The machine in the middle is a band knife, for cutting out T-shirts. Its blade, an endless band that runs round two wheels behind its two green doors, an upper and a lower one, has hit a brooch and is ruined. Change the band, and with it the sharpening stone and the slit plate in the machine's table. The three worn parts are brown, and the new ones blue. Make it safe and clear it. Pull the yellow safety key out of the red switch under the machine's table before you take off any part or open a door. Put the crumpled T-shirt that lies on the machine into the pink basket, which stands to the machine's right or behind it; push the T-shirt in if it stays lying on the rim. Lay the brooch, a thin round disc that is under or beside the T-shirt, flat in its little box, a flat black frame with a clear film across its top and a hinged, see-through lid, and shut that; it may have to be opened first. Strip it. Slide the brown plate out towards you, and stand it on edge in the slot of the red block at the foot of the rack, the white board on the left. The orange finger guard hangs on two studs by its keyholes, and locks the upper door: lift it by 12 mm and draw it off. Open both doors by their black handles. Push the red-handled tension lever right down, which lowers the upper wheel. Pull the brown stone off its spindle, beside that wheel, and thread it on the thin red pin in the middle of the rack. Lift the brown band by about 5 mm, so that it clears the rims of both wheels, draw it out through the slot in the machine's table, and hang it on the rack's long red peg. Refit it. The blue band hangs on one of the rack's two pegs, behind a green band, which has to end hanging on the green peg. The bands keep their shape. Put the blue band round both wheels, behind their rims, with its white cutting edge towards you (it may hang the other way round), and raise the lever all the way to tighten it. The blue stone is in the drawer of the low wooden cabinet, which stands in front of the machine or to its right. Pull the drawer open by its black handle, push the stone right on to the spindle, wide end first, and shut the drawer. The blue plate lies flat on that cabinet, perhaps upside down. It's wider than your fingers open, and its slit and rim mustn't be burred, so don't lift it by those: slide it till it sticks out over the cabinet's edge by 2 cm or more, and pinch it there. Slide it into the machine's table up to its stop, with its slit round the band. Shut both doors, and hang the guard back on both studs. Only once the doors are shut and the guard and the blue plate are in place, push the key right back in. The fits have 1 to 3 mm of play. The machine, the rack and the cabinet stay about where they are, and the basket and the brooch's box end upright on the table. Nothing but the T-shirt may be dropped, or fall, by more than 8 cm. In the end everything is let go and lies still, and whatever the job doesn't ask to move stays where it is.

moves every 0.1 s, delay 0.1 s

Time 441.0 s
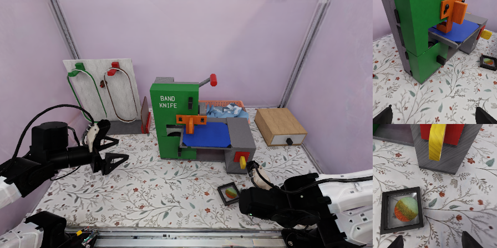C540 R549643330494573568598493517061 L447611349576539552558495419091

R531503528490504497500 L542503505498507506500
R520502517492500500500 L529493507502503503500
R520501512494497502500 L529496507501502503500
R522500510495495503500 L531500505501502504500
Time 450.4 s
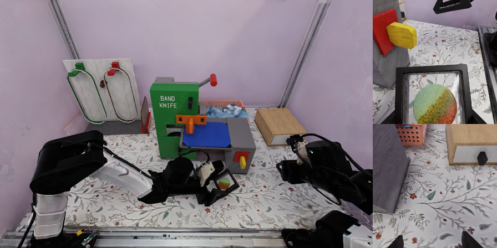C540 R582630348493564576600499509061 L531637334593530522525494403070

L506460505504502467504
L503467504503501471500
L501466504503501473490
L500468503503501479490
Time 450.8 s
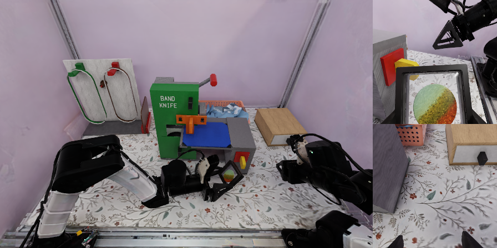C540 R582630348493564576600499509061 L534630336597504522522490403070

L499471503503501484490
L499474503503500489504
L500478503502500492500
L500484503502500494490
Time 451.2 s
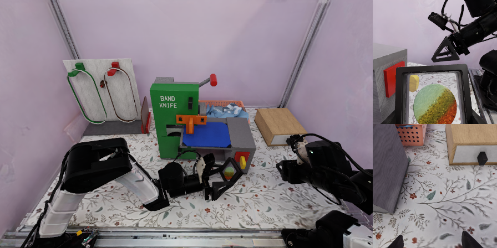C540 R582630348493564576600499509061 L534626336597493522521489403070

L501486504501500495490
L501488503501500496490
L500492502501500497504
L500498500
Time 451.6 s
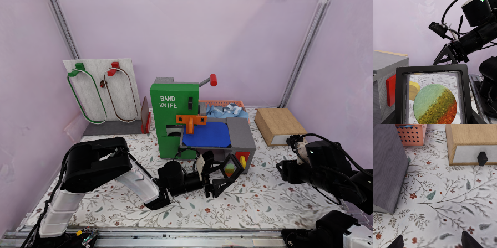C540 R582630348493564576600499509061 L534623337597488522521489403070

L500500499500501500490
L500502499
L500503499
L500503500500500501504
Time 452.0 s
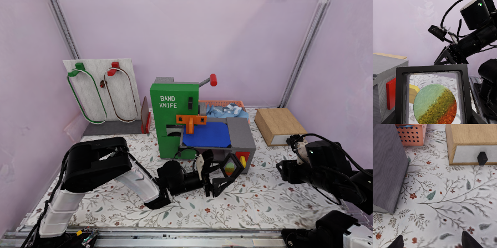C540 R582630348493564576600499509061 L534622337597487522521489403070

L500503500
L500503501500500501490
L500502500
L500502500
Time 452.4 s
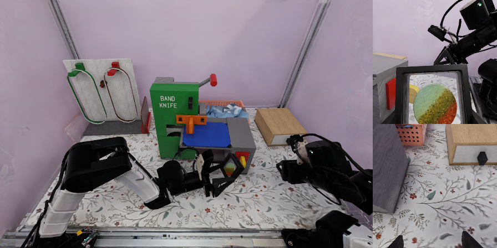C540 R582630348493564576600499509061 L534622337597487521520489403070

L500502500500500501504
L499507498499500506500
L498512496499501512490
L497518494498501519490
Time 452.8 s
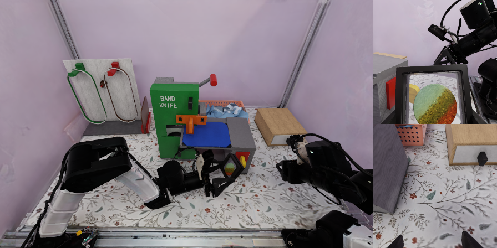C540 R582630348493564576600499509061 L534623337597488522520489403070

L494518492498501524504
L491514491499500526500
L490513490499500527490
L490521490499501529490
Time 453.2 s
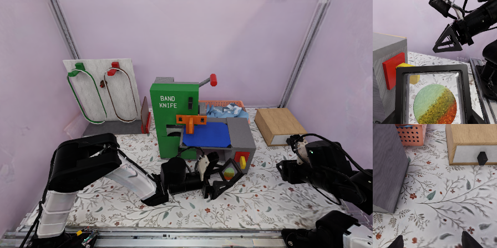C540 R582630348493564576600499509061 L533628336597508521522490403070

L491529492498500531504
L494530492498500531500
L497524492499500530490
L497519491500501529490
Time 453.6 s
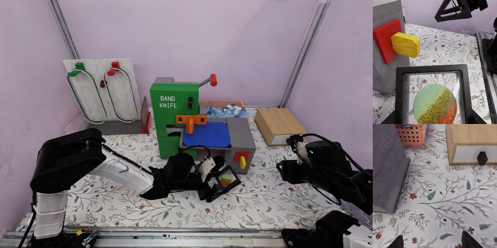C540 R582630348493564576600499509061 L531638336591536520524491403070

L496516490500502529504
L498519490500502529500
L499525491500501530490
L501534492499501529490
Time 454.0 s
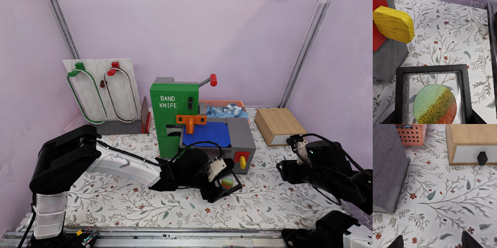C540 R582630348493564576600499509061 L533641336581556519526495403070

L500547492499501530490
L496552492499502526504
L496546493500502519500
L496532493501502512490
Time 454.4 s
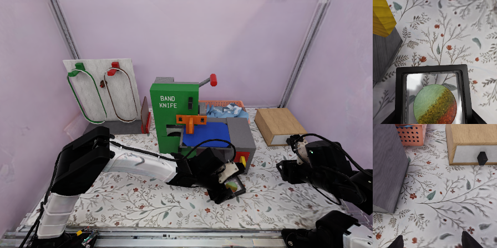C540 R582630348493564576600499509061 L537649336569570517526498404070

L499521493502502507490
L500513494502502504490
L501510493502502502504
L502507493502502502500
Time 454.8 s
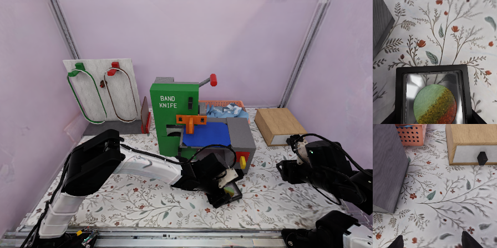C540 R582630348494564576600499509061 L535658336562577516527499404070

L502506493503502502490
L502504494503502501490
L502504494503502501504
L502504493502502501500
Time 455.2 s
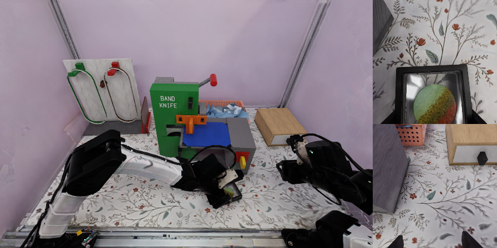C540 R582630348494564576600499509061 L535658336562577516527499404070

L502504493502502501490
L501504493502502502521
L500503495501502502521
L499503498501501501518
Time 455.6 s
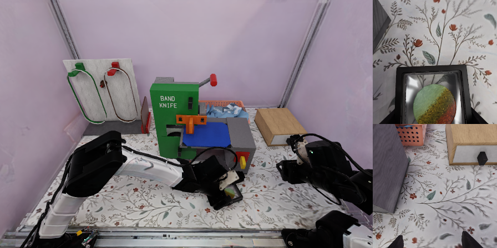C540 R582630348494564576600499509061 L536659335562577517526501403072

hold
L498500502
L498500501
L499500501
L494495502
L489490502
L481481500
L474472497
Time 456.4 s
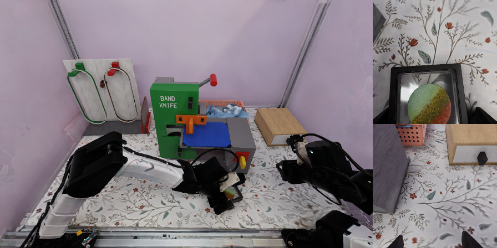C540 R582630348494564576600499509061 L536659334562577517524502403090

L469464495
L470455496
L479462499
L484473501
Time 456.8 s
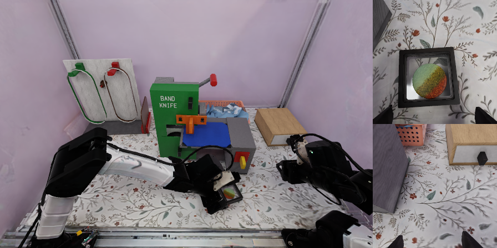C540 R582630348494564576600499509061 L530654332561578516524502403090

L489487502
L488496502
L489495502
L490494503
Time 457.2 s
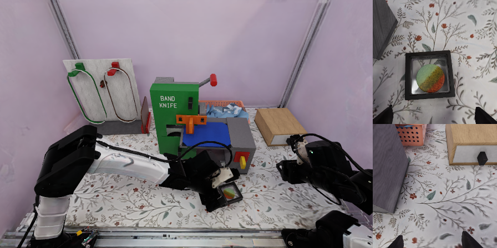C540 R582630348494564576600499509061 L528649331562577517524502403090

L492493503
L497490501
L500490499
L501495498
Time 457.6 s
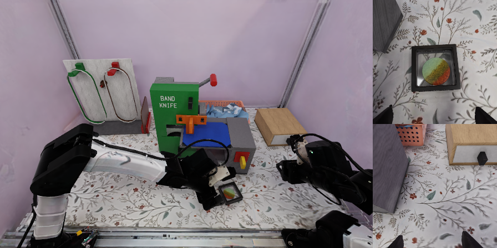C540 R582630348494564576600499509061 L526648333561577518525502403090

L501501498
L500504498
L500504498
L500504499
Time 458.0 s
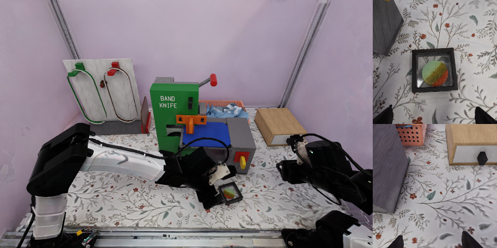C540 R582630348494564576600499509061 L526647332562577517525502403090

L501503499
L501502499
L501502499
L501502499
L501502500
L501502500
R497493501504499500491 L490495501500498499500
R494485503507498499491 L480488502501497497500
R494477514514498499492 L469480502501496495500
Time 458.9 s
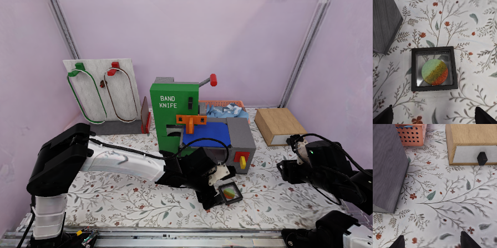C540 R582630348493564576600499509058 L526647332562577517525502403090

R495472524519498499500 L467464505503495491500
R495467534518496499500 L474455509504494488500
R493466539514493497500 L479457510504495487500
R491470539508490496500 L482467508503495489500
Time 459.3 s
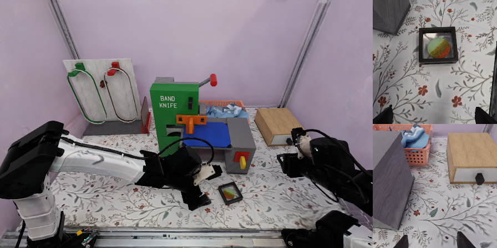C540 R581623354493552585599498510051 L513642331563576519527502404090

R484467541505485496500 L480475507502495492500
R480463542505482497500 L478476507501495492500
R480465541504481498500 L479475506501495492500
R482471542502480499500 L479473506502495491500
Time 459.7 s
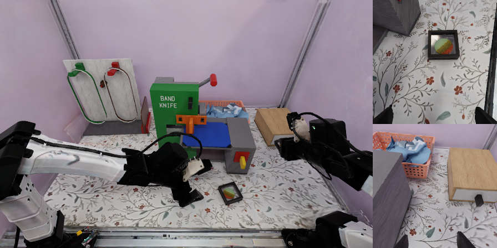C540 R581615366490552585599493516051 L506637332566572522530502404090

R484476542501479499500 L481473506502496492500
R485478540501479500500 L481476505501496492500
R487481541501479501500 L488483506501496494500
R488485538501480502500 L493490504500497496500
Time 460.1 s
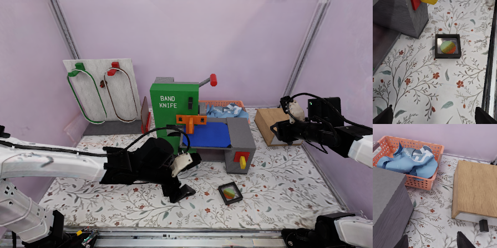C540 R580610379481555581596493528050 L500630332569567526532503405090

R490489534501481502500 L499495503499498497500
R490491527501483502500 L500498503
R489492516502486502500 L500498503
R490493512502488502500 L500498503
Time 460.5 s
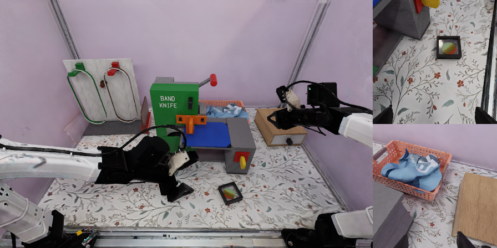C540 R580607390471556577592495538050 L499628333570566526533503406090

R491496509501489502500 L500497503
R493497511500490502500 L501496503
R494498510500491502500 L501496502
R494500508499491502500 L501497501
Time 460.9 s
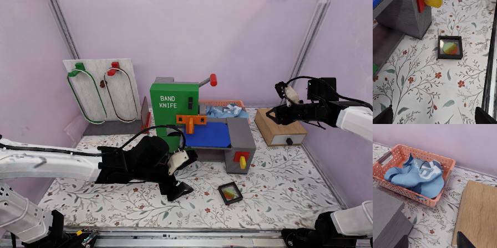C540 R580606394466555576590495544051 L498629333570566527534501406090

R494500506499491502500 L501498500
R494500506499492502500
R494500505499492502500
R493501502499493502500
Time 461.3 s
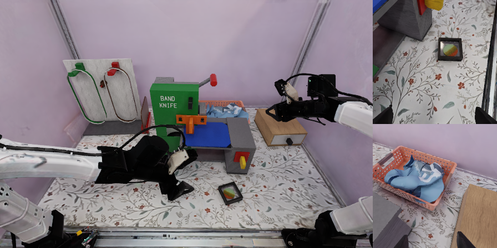C540 R580605397463555575588496546050 L499628334571565527534501406090

R493501500499494502500
R493502498499495502500
R493502497499495501500
R493502498499495501500
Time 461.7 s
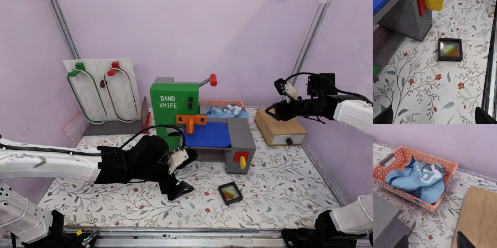C540 R580605398462555574588497548050 L499628334571565527534501406090

R494502498499495501500
R494501498500496501500
R496501498500497501500
R498501499
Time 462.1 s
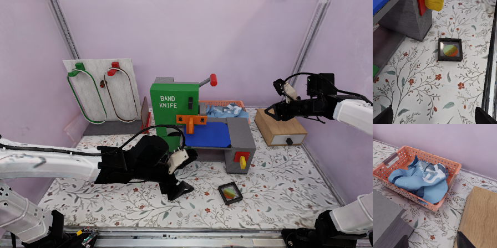C540 R579605397459555573586498551050 L499628334571565527534501406090

R499501499
hold
hold
hold
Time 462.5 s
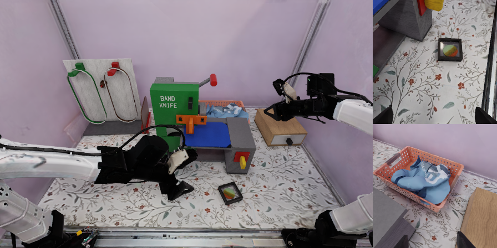C540 R578605397457555572585498552050 L499628334571565527534501406090

hold
hold
hold
hold
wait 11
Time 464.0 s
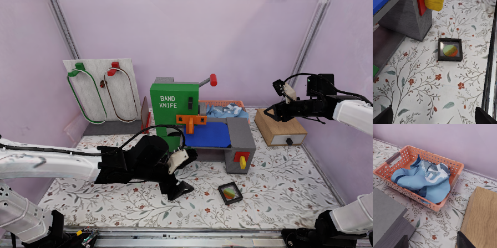C540 R579606397457555572585498552050 L499628334571565527534501406090

done
